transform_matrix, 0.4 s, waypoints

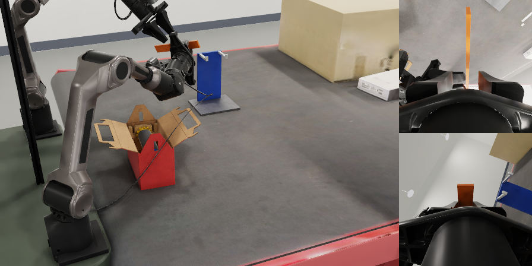R 433 90 279, 61 77 19, 37 -7 -93, 23. L 394 151 306, 56 -42 -71, 78 56 28, 36. Camera -63 -1136 692, 35 81 -47, 92 -40 0
right matrix: 0.701 0.374 0.607 0.433 -0.632 -0.069 0.772 0.090 0.330 -0.925 0.188 0.279; gripper: 0.023
left matrix: -0.279 0.779 0.561 0.394 0.715 0.559 -0.420 0.151 -0.641 0.284 -0.713 0.306; gripper: 0.036

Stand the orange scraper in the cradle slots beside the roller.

right matrix: 0.702 0.376 0.605 0.434 -0.628 -0.072 0.775 0.088 0.335 -0.924 0.186 0.277; gripper: 0.011
left matrix: -0.266 0.781 0.565 0.411 0.720 0.551 -0.422 0.139 -0.641 0.295 -0.709 0.288; gripper: 0.035
